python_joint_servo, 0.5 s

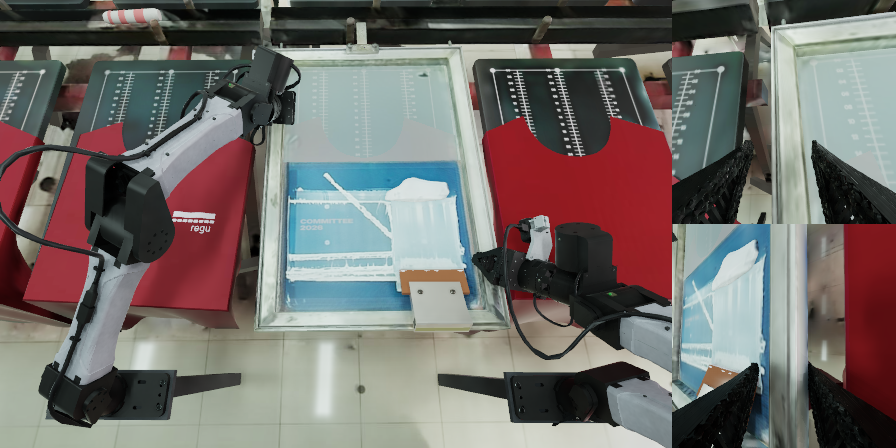R joints 13 69 16 -1 -21 27, 240 -286 20, 46 46 -76, 0 -86 -52, 52. L joints -28 151 133 -35 -20 -17, 595 151 39, 66 4 -75, -4 -100 -9, 61. Camera 49 2 714, 36 1 -93, 1 -100 -1
right.servo_j([0.227, 1.212, 0.286, -0.014, -0.362, 0.480])
right.gripper.move(0.052)
left.servo_j([-0.492, 2.641, 2.314, -0.603, -0.357, -0.304])
left.gripper.move(0.061)

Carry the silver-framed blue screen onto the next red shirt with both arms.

right.servo_j([0.206, 1.128, 0.289, -0.171, -0.393, 0.432])
right.gripper.move(0.057)
left.servo_j([-0.495, 2.645, 2.361, -0.701, -0.304, -0.403])
left.gripper.move(0.068)
